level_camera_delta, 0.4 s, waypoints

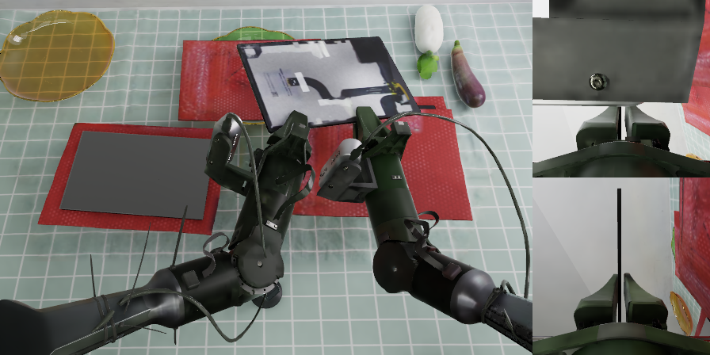R 123 564 375, -15 3 99, -26 96 -7, 6. L 28 536 348, 28 15 95, -27 96 -7, 5. Camera 813, -2 89 45, 100 2 0

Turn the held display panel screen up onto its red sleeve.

R501498500500500500494 L501500499499501500525
